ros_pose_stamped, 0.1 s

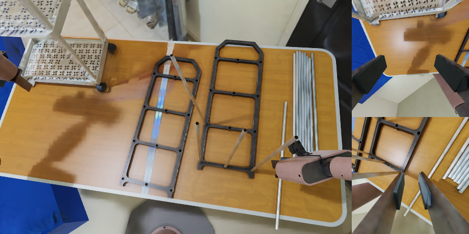R 393 -342 102, 14 38 -91, 45 -85 -28, 22. L 450 407 233, 0 0 -100, -1 -100 0, 78. Camera 241 -158 797, 31 17 -93, 20 -97 -10
right_pose: {position: {x: 0.3925, y: -0.3417, z: 0.1022}, orientation: {x: -0.954, y: -0.216, z: -0.111, w: 0.174}}
right_gripper: {position: 0.0223}
left_pose: {position: {x: 0.4500, y: 0.4072, z: 0.2332}, orientation: {x: 1.000, y: -0.004, z: 0.001, w: 0.002}}
left_gripper: {position: 0.0780}

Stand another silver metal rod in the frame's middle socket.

right_pose: {position: {x: 0.3500, y: -0.3644, z: 0.0970}, orientation: {x: -0.986, y: -0.131, z: -0.036, w: 0.100}}
right_gripper: {position: 0.0215}
